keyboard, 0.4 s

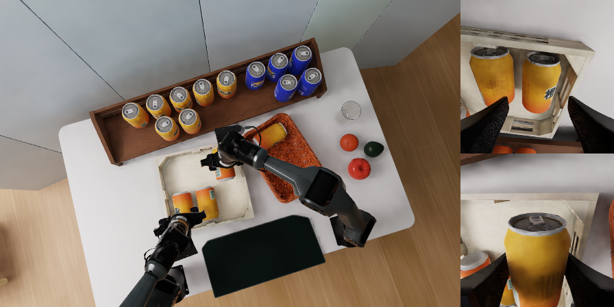R -24 1060 129, -16 98 -8, 96 18 21, 66. L -155 1045 -47, -6 96 28, -94 5 -35, 76. Camera 1152, 0 99 15, 100 0 0

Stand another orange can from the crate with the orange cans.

R> a4 r9 w22 i5 j4 x41 L> a3 f23 w6 e3 j2 x1
